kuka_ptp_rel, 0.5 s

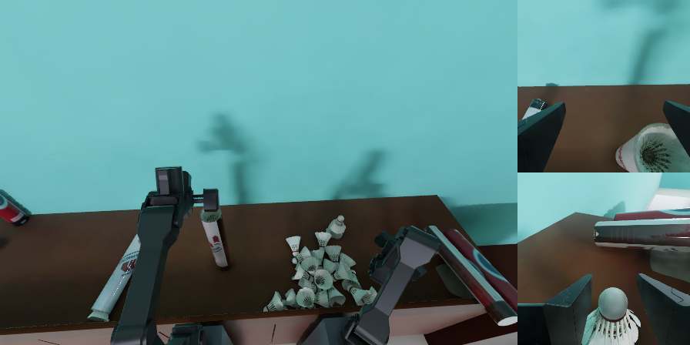R joints -40 137 36 80 23 9, 291 -560 116, 40 -85 -33, -90 -43 1, 40. L joints 1 69 74 -44 -1 1, 351 237 443, 77 3 -64, 1 -100 -2, 86. Camera -89 48 983, 70 -3 -71, -5 -100 -1

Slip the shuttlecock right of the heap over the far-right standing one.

R: PTP_REL {A1 0.39, A2 -18.03, A3 -2.36, A4 -26.71, A5 -1.92, A6 4.28}
R: GRIP(40.2)
